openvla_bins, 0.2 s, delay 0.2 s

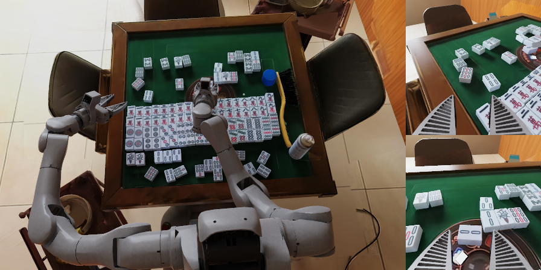R 20 -223 1410, 8 -50 86, 100 7 -5, 67. L -362 -146 1334, 40 -40 83, 86 47 -19, 59. Camera 1284, -1 -38 -93

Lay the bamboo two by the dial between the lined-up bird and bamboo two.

128 129 128 128 128 127 147 128 128 128 128 128 128 126
